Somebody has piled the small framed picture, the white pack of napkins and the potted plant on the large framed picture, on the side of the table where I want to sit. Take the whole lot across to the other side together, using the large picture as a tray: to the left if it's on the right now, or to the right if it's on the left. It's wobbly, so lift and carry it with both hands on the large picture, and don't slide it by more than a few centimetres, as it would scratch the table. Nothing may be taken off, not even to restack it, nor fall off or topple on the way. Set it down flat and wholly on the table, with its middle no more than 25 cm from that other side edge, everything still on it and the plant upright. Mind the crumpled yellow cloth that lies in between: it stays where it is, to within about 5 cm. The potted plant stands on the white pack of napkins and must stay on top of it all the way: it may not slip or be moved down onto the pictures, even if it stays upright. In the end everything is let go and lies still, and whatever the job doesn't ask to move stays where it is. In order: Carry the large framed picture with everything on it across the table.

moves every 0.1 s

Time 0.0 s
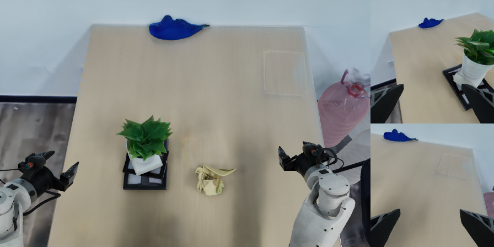C563 R588760358483556581597495523080e566759246 L411730335531559574591504459080e402722216

R494500503500498500500e501500502
R477500512501492501500e502499507
R454499524502484502500e504498515
R433498530503478503500e506497522
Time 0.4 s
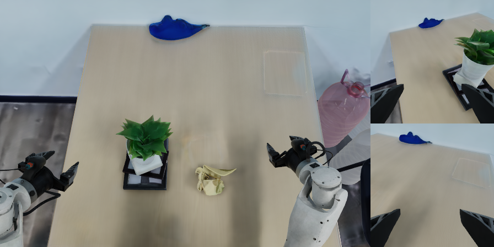C563 R575760364469554578592497539080e566759250 L411730335531559574591504459080e402722216

R416497531504472503500e507495527
R405499526503468501500e509493531
R400502517502466500500e510490535
R402506506501465499500e511488536
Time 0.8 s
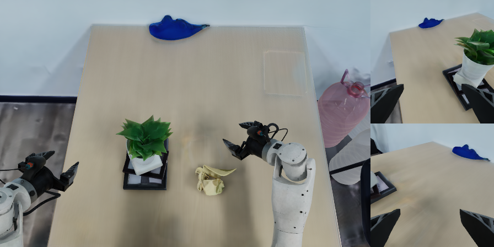C563 R534761371435551557564497576080e569756261 L411730335531559574591504459080e402722216

R411513495500466497500e511486535
R425519487499469495500e511485534
R441524482497472494500e510484531
R458528480497475494500e509483528
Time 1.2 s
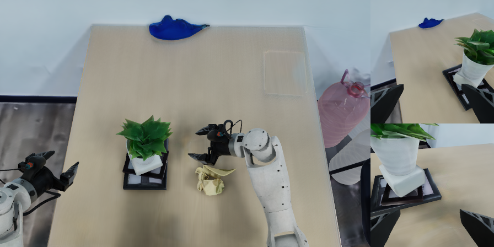C563 R503771363420556522525497597080e573750274 L411730335531559574591504459080e402722216

R473527482497480494500e509484524
R486525484497485493500e508486519
R494519489498489494500e506489515
R499511495498494497500e503493509
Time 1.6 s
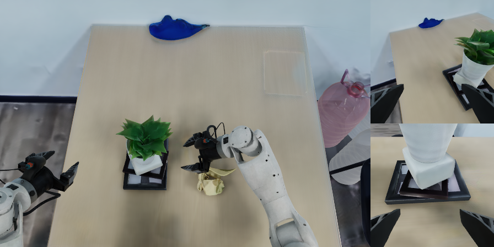C563 R497780356422562503504500600080e575746281 L411730335531559574591504459080e402722216

R501504499e501497504
hold
hold
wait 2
L499501502e500501501
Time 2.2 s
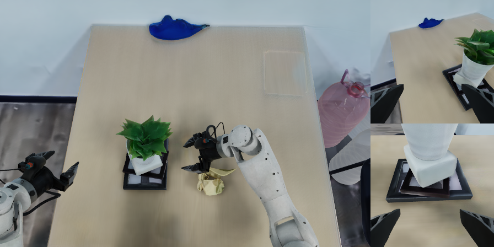C563 R497781356422563502503500600080e575745281 L411730335531559574591504459080e402722216

L498505506501501498500e500504504
L496512513502502496500e501507509
L495520518502503495500e501511514
L496527523502504494500e502513518
